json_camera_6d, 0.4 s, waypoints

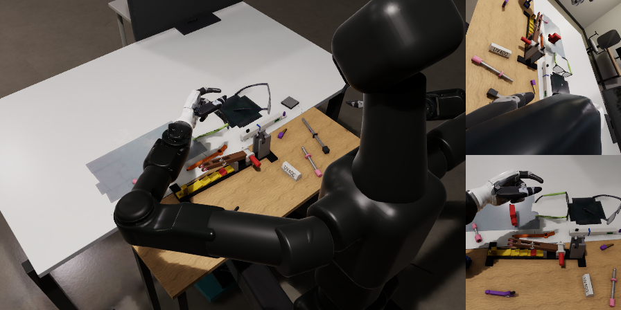R 335 -174 1323, -88 36 30, -41 -91 -8, 24, tips -31 86 170, -32 133 176, -33 99 117, -52 101 114, -69 103 109. L -28 -165 1196, 86 -35 36, -50 -60 63, 24, tips -7 88 173, -7 134 184, 6 98 122, 25 101 123, 44 103 122. Camera 1054, 0 -68 -74
{"right": {"position": [0.335, -0.174, 1.323], "rotation": [-0.245, 0.197, -0.949, -0.405, -0.910, -0.084], "gripper": 0.024, "thumb": [-0.031, 0.086, 0.170], "index": [-0.032, 0.133, 0.176], "middle": [-0.033, 0.099, 0.117], "ring": [-0.052, 0.101, 0.114], "little": [-0.069, 0.103, 0.109]}, "left": {"position": [-0.028, -0.165, 1.196], "rotation": [0.006, 0.721, 0.693, -0.502, -0.597, 0.626], "gripper": 0.024, "thumb": [-0.007, 0.088, 0.173], "index": [-0.007, 0.134, 0.184], "middle": [0.006, 0.098, 0.122], "ring": [0.025, 0.101, 0.123], "little": [0.044, 0.103, 0.122]}}

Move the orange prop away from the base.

{"right": {"position": [0.335, -0.174, 1.323], "rotation": [-0.246, 0.198, -0.949, -0.406, -0.910, -0.084], "gripper": 0.030, "thumb": [-0.031, 0.086, 0.170], "index": [-0.032, 0.133, 0.176], "middle": [-0.033, 0.099, 0.117], "ring": [-0.052, 0.101, 0.114], "little": [-0.069, 0.103, 0.109]}, "left": {"position": [-0.033, -0.139, 1.232], "rotation": [-0.452, 0.638, 0.623, -0.339, -0.769, 0.542], "gripper": 0.029, "thumb": [-0.007, 0.089, 0.173], "index": [-0.007, 0.134, 0.184], "middle": [0.006, 0.098, 0.122], "ring": [0.025, 0.101, 0.123], "little": [0.044, 0.103, 0.122]}}
